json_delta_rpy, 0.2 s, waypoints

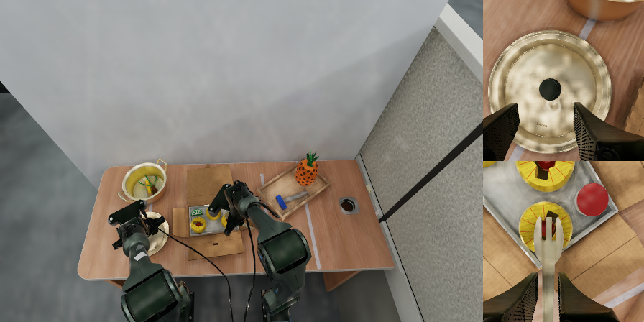R 260 -40 67, 4 0 -100, 86 -51 3, 16. L 218 287 81, 32 20 -93, 53 -85 0, 49. Camera -122 -37 1001, 56 -2 -83, -3 -100 0

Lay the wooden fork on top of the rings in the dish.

{"right": {"position": {"x": 7.9, "y": 33.4, "z": 4.2}, "rotation": {"roll": 0.0, "pitch": 0.0, "yaw": 12.5}, "grip": 0.01}, "left": {"position": {"x": 0.7, "y": 2.0, "z": -1.1}, "rotation": {"roll": 0.6, "pitch": -0.5, "yaw": 0.3}, "grip": 0.50}}
